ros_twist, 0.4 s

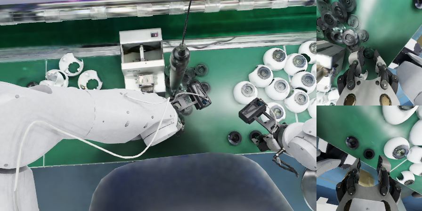R 259 -300 52, 18 13 -97, 57 -82 -1, 50. L 325 -59 47, 15 -31 -94, -91 -42 0, 26. Camera 185 10 904, 21 -1 -98, -7 -100 0

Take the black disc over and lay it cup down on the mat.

right_twist: {linear: {x: -0.001, y: 0.001, z: 0.007}, angular: {x: 0.06, y: 0.02, z: -0.02}}
right_gripper: {position: 0.050}
left_twist: {linear: {x: 0.000, y: 0.001, z: 0.007}, angular: {x: 0.00, y: 0.00, z: 0.00}}
left_gripper: {position: 0.016}
